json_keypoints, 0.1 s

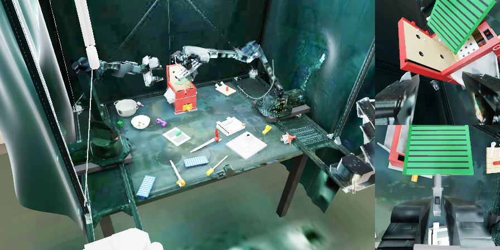R 144 -13 239, 38 -26 -89, 22 -91 36, 11. L 269 113 230, 19 -88 -45, -76 16 -63, 55. Camera -1021 484 936, 73 -30 -62, -38 -93 0
{"right": {"points": [98.1, 17.5, 345.2, 140.9, 0.6, 233.3, 147.5, -27.4, 244.3]}, "left": {"points": [246.6, 218.1, 283.4, 240.6, 119.2, 206.0, 297.4, 107.0, 253.7]}}

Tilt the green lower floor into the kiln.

{"right": {"points": [96.6, 29.8, 330.3, 146.0, 6.1, 223.1, 148.8, -12.3, 230.3]}, "left": {"points": [251.2, 218.4, 272.1, 243.7, 118.0, 196.7, 300.2, 105.9, 244.8]}}
